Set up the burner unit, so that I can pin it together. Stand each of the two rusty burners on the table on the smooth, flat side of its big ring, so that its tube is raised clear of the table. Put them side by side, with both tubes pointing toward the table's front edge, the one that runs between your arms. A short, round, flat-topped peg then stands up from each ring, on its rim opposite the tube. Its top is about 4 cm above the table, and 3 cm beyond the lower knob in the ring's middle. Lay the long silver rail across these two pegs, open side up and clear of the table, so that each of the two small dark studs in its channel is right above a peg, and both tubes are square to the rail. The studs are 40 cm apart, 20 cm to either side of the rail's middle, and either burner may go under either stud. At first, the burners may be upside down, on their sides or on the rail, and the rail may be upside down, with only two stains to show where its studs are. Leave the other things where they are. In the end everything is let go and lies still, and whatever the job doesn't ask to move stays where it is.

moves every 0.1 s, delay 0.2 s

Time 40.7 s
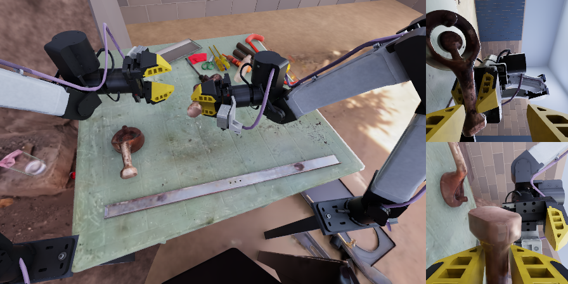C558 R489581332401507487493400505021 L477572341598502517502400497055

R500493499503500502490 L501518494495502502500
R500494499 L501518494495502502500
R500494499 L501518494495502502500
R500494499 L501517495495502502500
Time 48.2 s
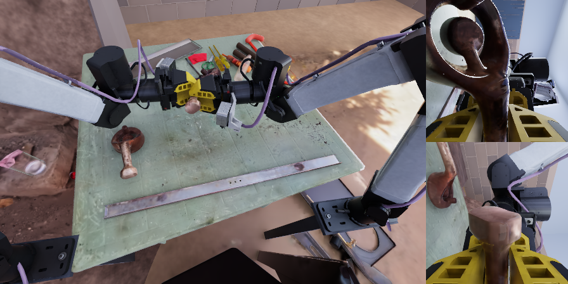C558 R488579332401504487495400502023 L493578340599500515500400503021

R501508499496500497500 L500495499505501499490
R501508499496500497500 L500495499506501499490
R501508499496500497500 L500495499506501499490
R501508499496500497500 L500495500506500499490
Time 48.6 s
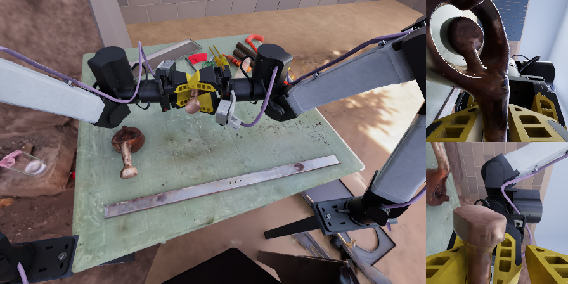C558 R488576332401502487498400498050 L493579340599502516501400508021

R501508499496500497500 L500495500506500499490
R516508501495500497500 L500496500506500499490
R531507503495500497500 L501495499506501499490
R530507500495499497500 L500496499506501499490
R539507502494501497500 L499496500506500499490
R542508501493501496500 L499497500506500499490
R545512499489503495500 L499497500506500499490
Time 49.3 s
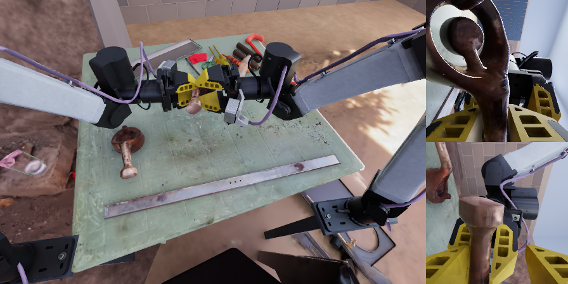C558 R493575333401501486499400496050 L494578340599502516501400508021

R542521497482503491500 L498494500507500499490
R535530495473506489500 L498491500508500498490
R530533494467508487500 L498489500508500498490
R527535495462510486500 L512494500508498504490
